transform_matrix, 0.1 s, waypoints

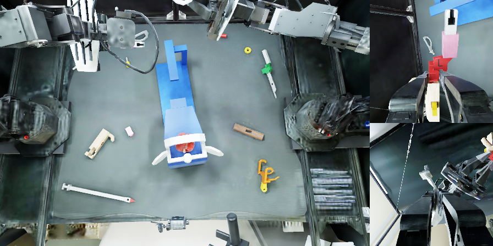R 168 -21 428, 15 96 24, -38 28 -88, 4. L 140 152 333, 50 -24 -83, -85 4 -53, 14. Camera -198 -18 812, 25 -1 -97, -2 -100 1
right matrix: 0.912 -0.382 0.153 0.168 -0.044 0.280 0.959 -0.021 -0.409 -0.881 0.238 0.428; gripper: 0.004
left matrix: -0.161 -0.848 0.504 0.140 -0.970 0.043 -0.239 0.152 0.181 -0.528 -0.830 0.333; gripper: 0.014

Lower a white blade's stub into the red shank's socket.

right matrix: 0.564 -0.817 0.120 0.119 0.111 0.219 0.969 0.000 -0.818 -0.534 0.214 0.408; gripper: 0.000
left matrix: -0.117 -0.866 0.486 0.142 -0.972 0.000 -0.233 0.155 0.202 -0.500 -0.842 0.327; gripper: 0.000
